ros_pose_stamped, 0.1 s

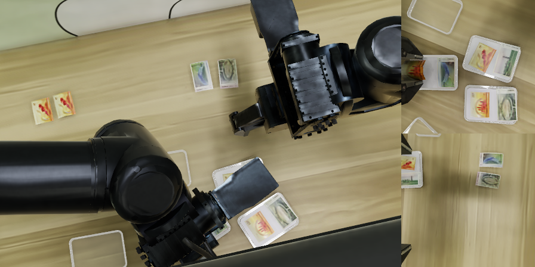R 299 -119 103, 0 0 -100, 6 -100 0, 107. L 170 43 44, 0 -1 -100, -92 -39 1, 29. Camera 158 25 897, 18 -4 -98, -20 -98 0
right_pose: {position: {x: 0.2986, y: -0.1191, z: 0.1028}, orientation: {x: 1.000, y: 0.028, z: 0.000, w: 0.000}}
right_gripper: {position: 0.1066}
left_pose: {position: {x: 0.1698, y: 0.0425, z: 0.0443}, orientation: {x: 0.834, y: -0.552, z: 0.001, w: 0.004}}
left_gripper: {position: 0.0289}

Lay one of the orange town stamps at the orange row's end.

right_pose: {position: {x: 0.2988, y: -0.1192, z: 0.1029}, orientation: {x: 1.000, y: 0.029, z: 0.000, w: 0.001}}
left_pose: {position: {x: 0.1945, y: 0.0615, z: 0.0447}, orientation: {x: 0.826, y: -0.564, z: 0.002, w: 0.001}}
left_gripper: {position: 0.0279}
